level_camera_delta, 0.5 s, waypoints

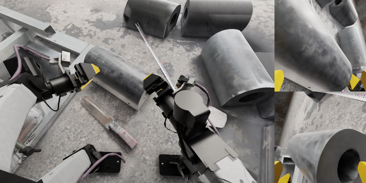R 62 389 205, -34 35 87, 54 83 -13, 94. L -175 376 244, 68 40 61, 58 -80 -12, 94. Camera 559, -1 91 42, 100 2 0

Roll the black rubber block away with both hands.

R495510499507508515500 L502508500505500480500
